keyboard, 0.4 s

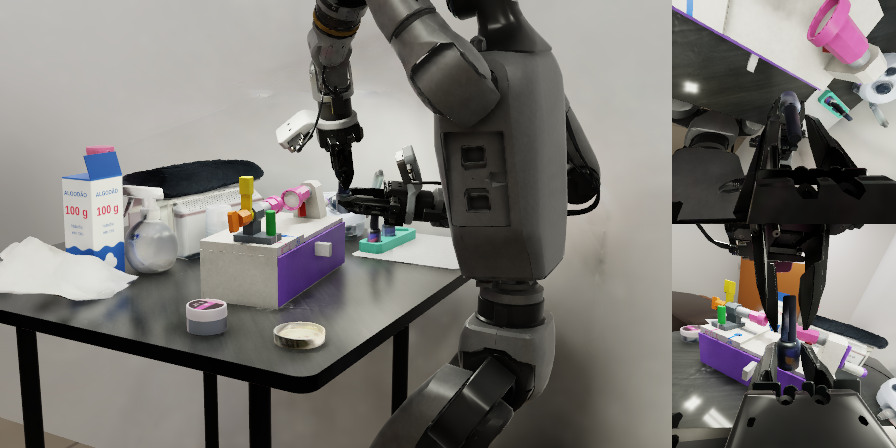R 17 212 1198, -100 -8 0, 2 -25 97, 25. L 13 180 1191, 12 95 27, -17 -25 95, 26. Camera 340, 0 21 98, 100 -1 0

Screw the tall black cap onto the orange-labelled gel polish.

R> f1 w1 e1 l1 x25 L> z2
